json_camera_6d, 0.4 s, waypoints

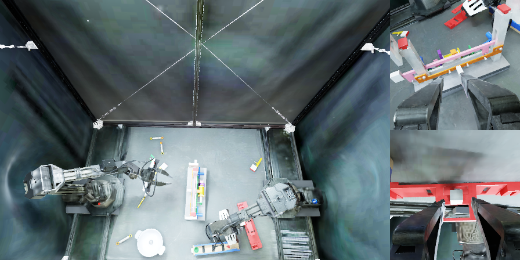R 221 466 1116, 63 21 75, -26 -85 45, 31. L -118 235 1055, 90 34 28, -29 93 -20, 20. Camera 1244, 2 -45 -89
{"right": {"position": [0.221, 0.466, 1.116], "rotation": [-0.731, 0.477, 0.488, -0.255, -0.854, 0.453], "gripper": 0.031}, "left": {"position": [-0.118, 0.235, 1.055], "rotation": [0.326, -0.098, -0.940, -0.295, 0.934, -0.200], "gripper": 0.020}}

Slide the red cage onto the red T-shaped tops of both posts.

{"right": {"position": [0.229, 0.468, 1.125], "rotation": [-0.730, 0.479, 0.487, -0.257, -0.853, 0.454], "gripper": 0.030}, "left": {"position": [-0.118, 0.235, 1.055], "rotation": [0.326, -0.099, -0.940, -0.295, 0.934, -0.201], "gripper": 0.019}}
